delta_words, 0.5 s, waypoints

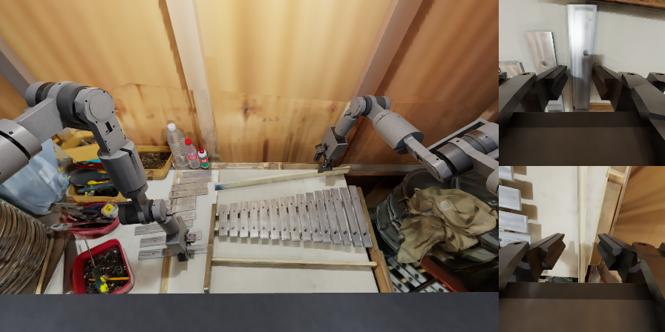R 304 829 619, -10 99 8, -15 -9 98, 49. L -236 916 281, 0 100 1, 11 1 -99, 40. Base. Camera 931, 0 81 59, 100 0 0

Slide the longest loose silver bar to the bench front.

R right 0 tipaway 0 L down 2 tipaway 0 open 1 B500500500
